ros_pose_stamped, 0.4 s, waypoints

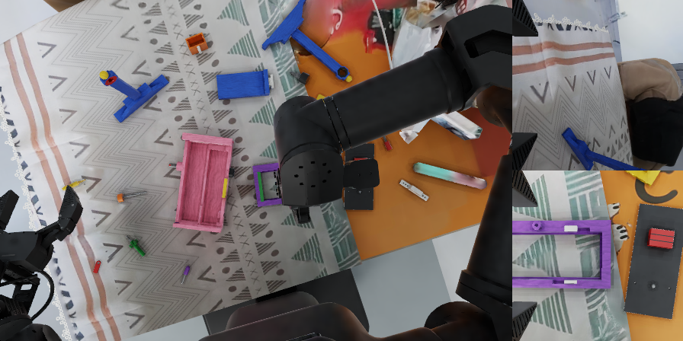R 213 -133 44, 0 -1 -100, -98 18 0, 107. L 369 356 122, 78 -18 -60, -23 -97 -2, 108. Camera 271 -55 808, -1 -1 -100, -31 -95 1
right_pose: {position: {x: 0.2129, y: -0.1328, z: 0.0440}, orientation: {x: 0.640, y: -0.768, z: 0.002, w: 0.003}}
right_gripper: {position: 0.1075}
left_pose: {position: {x: 0.3693, y: 0.3556, z: 0.1224}, orientation: {x: 0.887, y: -0.107, z: 0.447, w: 0.045}}
left_gripper: {position: 0.1078}

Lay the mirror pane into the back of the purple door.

right_pose: {position: {x: 0.2121, y: -0.1620, z: 0.0488}, orientation: {x: 0.526, y: -0.851, z: 0.002, w: 0.002}}
right_gripper: {position: 0.0982}
